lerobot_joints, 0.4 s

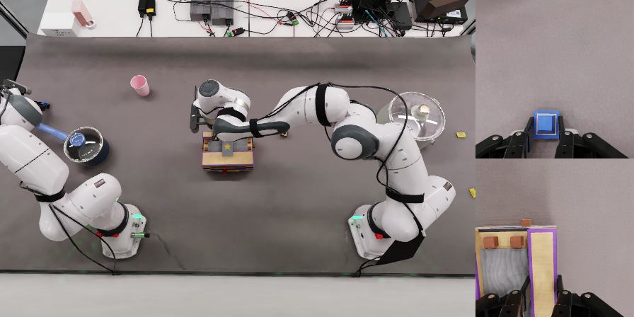R joints 38 54 34 -70 -31 115 -15, 365 130 100, 0 0 -100, 100 0 0, 32. L joints 43 49 6 -86 -51 136 108, 562 1010 16, 46 -20 -87, -41 -91 0, 31. Camera -154 26 1214, 34 1 -94, 1 -100 -1
{"right_j1.pos": 37.9, "right_j2.pos": 54.3, "right_j3.pos": 34.5, "right_j4.pos": -70.3, "right_j5.pos": -30.6, "right_j6.pos": 115.0, "right_j7.pos": -15.1, "right_grip.pos": 36, "left_j1.pos": 42.6, "left_j2.pos": 49.5, "left_j3.pos": 6.1, "left_j4.pos": -86.5, "left_j5.pos": -50.6, "left_j6.pos": 135.5, "left_j7.pos": 107.5, "left_grip.pos": 35}

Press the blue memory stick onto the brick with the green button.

{"right_j1.pos": 38.5, "right_j2.pos": 56.7, "right_j3.pos": 33.1, "right_j4.pos": -71.3, "right_j5.pos": -31.1, "right_j6.pos": 117.4, "right_j7.pos": -14.5, "right_grip.pos": 0, "left_j1.pos": 42.3, "left_j2.pos": 47.3, "left_j3.pos": 6.5, "left_j4.pos": -87.5, "left_j5.pos": -50.2, "left_j6.pos": 134.9, "left_j7.pos": 107.0, "left_grip.pos": 1}
